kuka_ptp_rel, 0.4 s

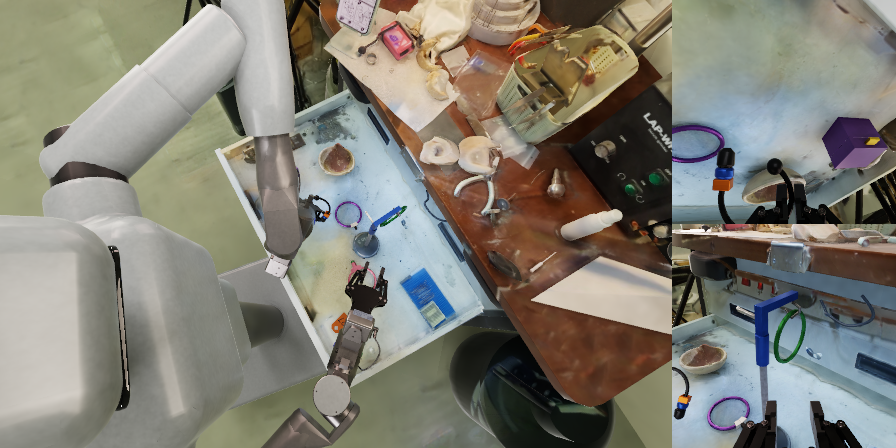R joints -23 24 -21 -115 6 4 21, 351 -1 174, 63 75 -19, 77 -64 0, 27. L joints -95 27 133 -126 17 59 -80, 267 215 105, 17 46 -87, -72 66 20, 5. Camera 244 -56 924, 8 23 -97, 94 -34 0

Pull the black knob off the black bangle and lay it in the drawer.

R: GRIP(26.0)
L: PTP_REL {A1 -5.36, A2 -20.65, A3 7.75, A4 2.57, A5 -7.76, A6 3.98, A7 0.08}
L: GRIP(0.0)
